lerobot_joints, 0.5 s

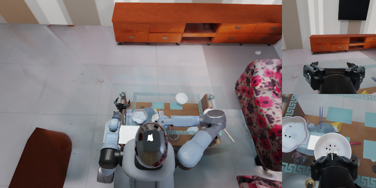R joints 19 45 -86 122 130 -6 63, 357 -114 21, 29 5 -96, 17 -99 0, 5. L joints 74 -80 -31 -116 -9 25 6, 537 205 147, 95 -16 -28, -16 -99 0, 103. Camera -97 42 1384, 48 1 -88, 3 -100 1
{"right_j1.pos": 18.8, "right_j2.pos": 44.8, "right_j3.pos": -86.1, "right_j4.pos": 122.0, "right_j5.pos": 129.6, "right_j6.pos": -6.1, "right_j7.pos": 63.3, "right_grip.pos": 5, "left_j1.pos": 74.1, "left_j2.pos": -79.6, "left_j3.pos": -31.2, "left_j4.pos": -115.6, "left_j5.pos": -9.1, "left_j6.pos": 25.4, "left_j7.pos": 6.0, "left_grip.pos": 100}

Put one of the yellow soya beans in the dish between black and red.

{"right_j1.pos": 21.8, "right_j2.pos": 43.3, "right_j3.pos": -84.3, "right_j4.pos": 125.0, "right_j5.pos": 132.9, "right_j6.pos": -7.5, "right_j7.pos": 65.3, "right_grip.pos": 1, "left_j1.pos": 74.1, "left_j2.pos": -79.6, "left_j3.pos": -31.2, "left_j4.pos": -115.6, "left_j5.pos": -9.1, "left_j6.pos": 25.4, "left_j7.pos": 6.0, "left_grip.pos": 100}
